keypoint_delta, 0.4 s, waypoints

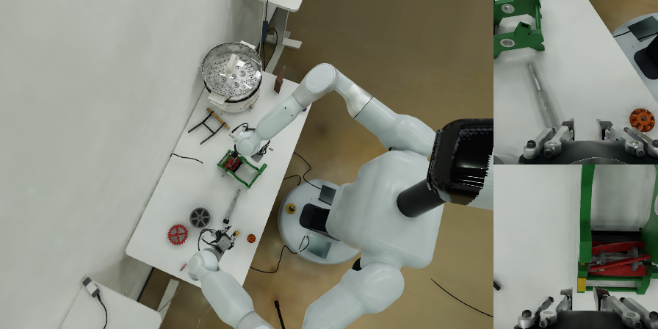R -65 1248 362, -22 96 16, -61 0 -79, 26. L -68 1213 -16, 30 87 40, 69 9 -72, 27. Camera 1336, 0 97 23, 100 0 0

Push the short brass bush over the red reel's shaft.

R500500501504500504498500497 L474515462508498492515504487
